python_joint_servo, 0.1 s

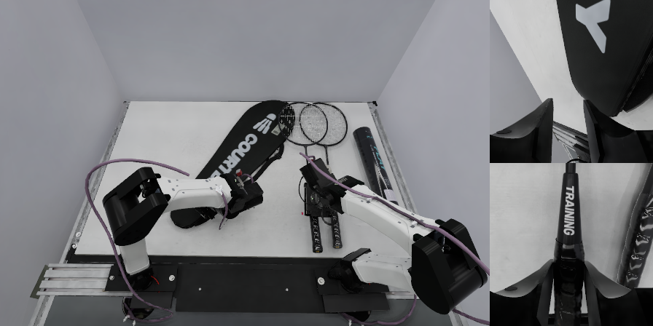R joints 26 68 37 -38 11 28, 197 -216 55, 40 -1 -92, 1 -100 2, 26. L joints -60 105 65 -63 -47 -23, 220 163 83, 56 52 -65, -43 -49 -76, 32. Camera -163 -7 854, 57 1 -82, 1 -100 -1
right.servo_j([0.462, 1.194, 0.644, -0.664, 0.199, 0.490])
right.gripper.move(0.026)
left.servo_j([-1.045, 1.824, 1.129, -1.106, -0.827, -0.399])
left.gripper.move(0.032)

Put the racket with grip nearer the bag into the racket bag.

right.servo_j([0.463, 1.189, 0.652, -0.655, 0.206, 0.489])
right.gripper.move(0.000)
left.servo_j([-1.102, 1.909, 1.209, -1.246, -0.814, -0.507])
